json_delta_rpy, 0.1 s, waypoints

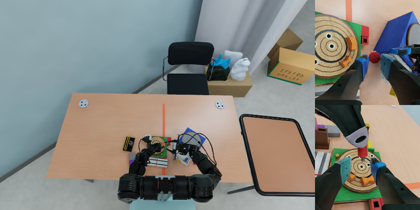R 295 -18 138, 26 93 -25, 95 -20 25, 23. L 297 25 145, 59 -50 -63, -3 -80 60, 14. Camera -84 30 1320, 51 1 -86, 1 -100 0

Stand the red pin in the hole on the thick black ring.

{"right": {"position": {"x": -17.1, "y": -30.4, "z": -3.9}, "rotation": {"roll": -3.7, "pitch": 10.6, "yaw": -18.6}}, "left": {"position": {"x": -2.0, "y": -1.7, "z": 0.1}, "rotation": {"roll": -1.1, "pitch": 0.5, "yaw": 0.1}, "grip": 0.00}}
